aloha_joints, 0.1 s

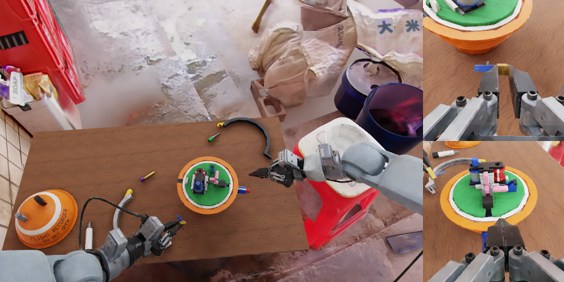R joints -147 -21 86 102 63 9 -39, 426 -112 602, 16 86 -49, 98 -18 1, 0. L joints 113 29 -22 -135 -71 -21 -13, 307 108 558, 46 -66 -59, -77 -63 10, 11. Camera 103 31 1381, 50 -4 -87, -8 -100 0
[1.964, 0.500, -0.390, -2.364, -1.238, -0.364, -0.228, 0.11, -2.571, -0.362, 1.497, 1.787, 1.106, 0.153, -0.682, 0.00]

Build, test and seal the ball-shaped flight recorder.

[1.732, 0.669, -0.425, -2.341, -1.485, -0.239, 0.023, 0.00, -2.571, -0.362, 1.497, 1.787, 1.106, 0.153, -0.682, 0.00]
